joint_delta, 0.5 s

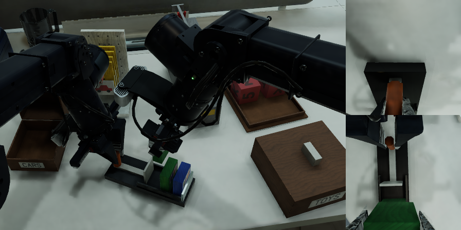R joints 40 112 106 -59 -6 -15, 345 20 140, 21 35 -91, 84 -54 -1, 44. L joints -21 129 111 -74 17 -79, 382 104 47, -16 -28 -95, 87 -50 0, 15. Camera -37 54 602, 67 -10 -73, -14 -99 0

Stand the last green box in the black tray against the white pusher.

R511517388627495487490 L500500500500500500492
